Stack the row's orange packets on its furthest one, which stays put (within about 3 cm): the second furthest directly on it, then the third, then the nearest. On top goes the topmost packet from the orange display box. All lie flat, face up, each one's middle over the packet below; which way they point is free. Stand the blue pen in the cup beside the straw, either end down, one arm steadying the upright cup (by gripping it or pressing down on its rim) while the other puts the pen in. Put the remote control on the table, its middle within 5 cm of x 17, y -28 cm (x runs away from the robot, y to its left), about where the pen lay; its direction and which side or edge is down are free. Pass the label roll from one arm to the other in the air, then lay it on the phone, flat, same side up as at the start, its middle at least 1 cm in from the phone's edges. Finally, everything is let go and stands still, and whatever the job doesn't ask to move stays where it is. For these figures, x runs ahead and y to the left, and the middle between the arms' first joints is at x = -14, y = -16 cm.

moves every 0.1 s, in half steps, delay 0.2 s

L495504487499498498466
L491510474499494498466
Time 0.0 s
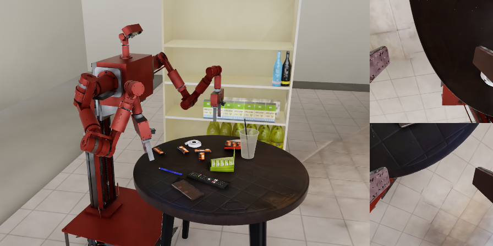C520 R463670600521598498532491406094e424648571 L550691785501600497467498406094e509666802

R503498503 L479516441500488494482
L473522416501484491495
L467528399500482489500
L463530390500480487500
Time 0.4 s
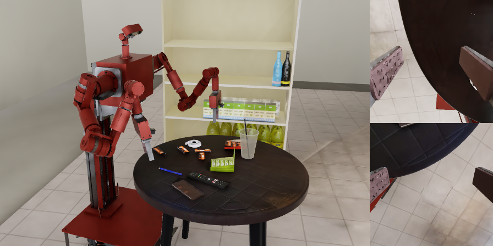C520 R463670600521598498532491406094e424648571 L546694773506600498476499403061e504668795

L462528391500480487500
L461530389499478490500e458510453
L463530388499478490500e467504461
L464528392500482487500
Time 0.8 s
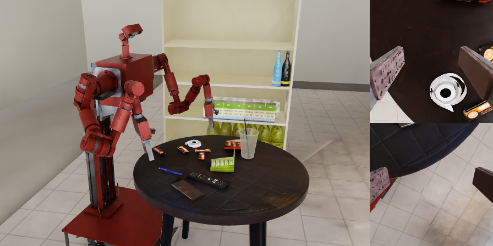C520 R463670601521598498532491406094e424648571 L539699749516599498493499400060e494671782

L468524409500484489500
L474520425501486491500
L482516449501490496500e509490490
L489510470499496498500e529490509
